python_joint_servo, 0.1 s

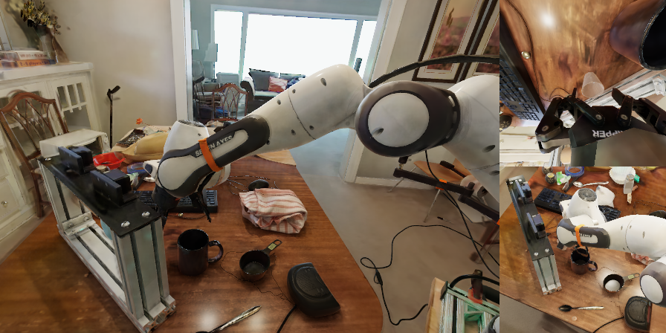R joints 2 54 15 -76 3 144 -43, 775 207 66, 19 25 -95, -76 65 2, 80. Camera 240 495 572, 54 -72 -44, -77 -63 8
arm.servo_j([0.028, 0.936, 0.258, -1.329, 0.048, 2.510, -0.748])
arm.gripper.move(0.080)

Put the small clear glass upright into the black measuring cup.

arm.servo_j([0.037, 0.987, 0.253, -1.290, 0.042, 2.546, -0.755])
arm.gripper.move(0.076)
